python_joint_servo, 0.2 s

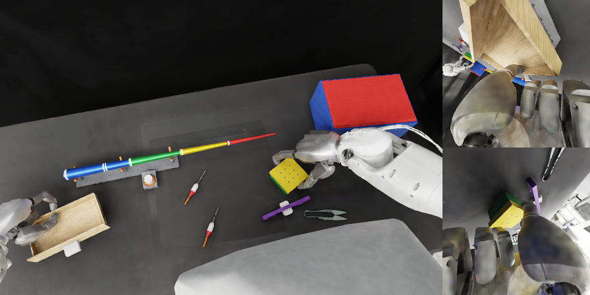R joints 58 -51 12 71 -120 1 29, 429 -192 40, -15 32 -94, -89 -46 -1, 72, tips -51 -55 202, -50 -140 200, -19 -77 100, 0 -79 94, 19 -84 81. L joints 45 -60 19 56 -85 -8 27, 445 420 58, 13 -48 -87, 97 25 0, 4, tips -37 91 190, -36 101 190, -17 76 101, 2 78 95, 22 81 85. Camera 191 52 875, 38 -8 -92, -20 -98 0
right.servo_j([1.016, -0.892, 0.210, 1.241, -2.088, 0.018, 0.504])
right.gripper.move(0.072)
right.move_thumb(-0.051, -0.055, 0.202)
right.move_index(-0.050, -0.140, 0.200)
right.move_middle(-0.019, -0.077, 0.100)
right.move_ring(0.000, -0.079, 0.094)
right.move_little(0.019, -0.084, 0.081)
left.servo_j([0.790, -1.048, 0.337, 0.971, -1.491, -0.148, 0.464])
left.gripper.move(0.004)
left.move_thumb(-0.037, 0.091, 0.190)
left.move_index(-0.036, 0.101, 0.190)
left.move_middle(-0.017, 0.076, 0.101)
left.move_ring(0.002, 0.078, 0.095)
left.move_little(0.022, 0.081, 0.085)

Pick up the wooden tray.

right.gripper.move(0.092)
right.move_thumb(-0.055, -0.046, 0.201)
right.move_index(-0.054, -0.148, 0.199)
left.servo_j([0.791, -1.123, 0.346, 1.084, -1.481, -0.128, 0.420])
left.gripper.move(0.000)
